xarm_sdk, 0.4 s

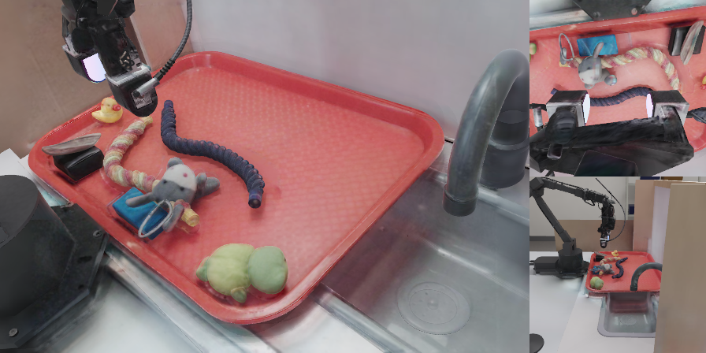R 151 -2 134, 0 -1 -100, 7 100 -1, 55. Camera 16 -388 323, 44 62 -65, 71 -68 -18
arm.set_servo_cartesian([150.9, -1.5, 134.1, -179.7, 0.2, 176.1])
arm.set_gripper_position(832)

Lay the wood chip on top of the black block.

arm.set_servo_cartesian([151.8, -2.0, 137.3, -179.6, 0.2, 176.0])
arm.set_gripper_position(848)
